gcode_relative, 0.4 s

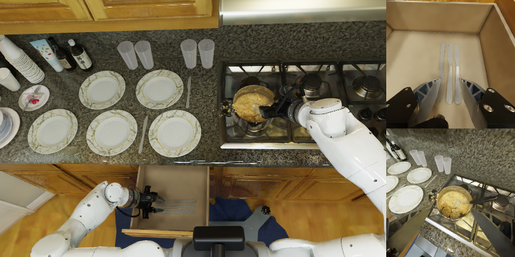R 528 -216 310, 65 28 -70, 39 -92 0, 84. L 257 255 -138, 1 -58 -81, -100 -1 0, 39. Camera 0 6 1144, 46 7 -88, 0 -100 -8

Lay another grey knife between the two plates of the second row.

T2 G91 G1 X1.5 Y-1.1 Z-34.2 A-0.1 B0.2 C-0.8 S20.0
